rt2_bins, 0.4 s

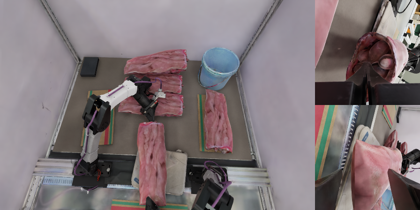R -147 -15 95, 60 68 -42, 35 25 90, 80. L 242 -5 113, -50 -64 -58, -48 -36 80, 0. Camera -110 -48 968, 47 2 -88, 4 -100 0

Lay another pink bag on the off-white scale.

0 129 128 128 128 128 128 30 127 128 128 127 128 127 255
